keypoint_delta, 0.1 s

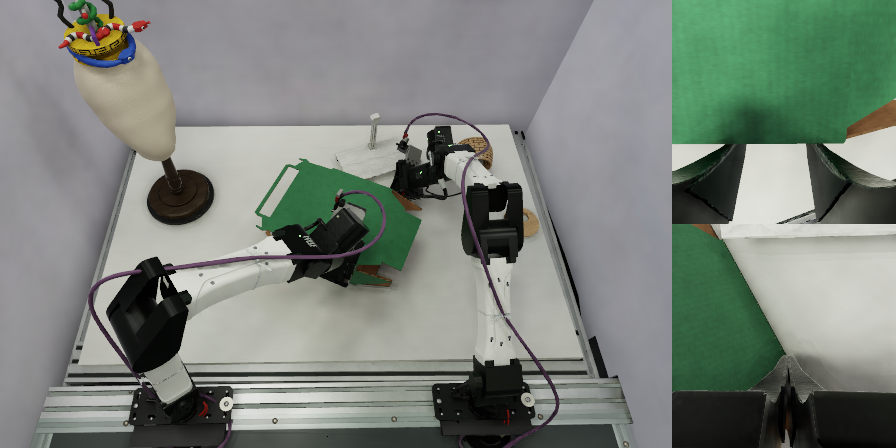R 139 934 655, -75 65 15, 66 70 27, 0. L 1 846 413, 22 83 51, 91 1 -41, 51. Camera 952, 1 85 53, 100 -1 0

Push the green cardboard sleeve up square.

R494498491503506492504506490 L505496506504492509513494508
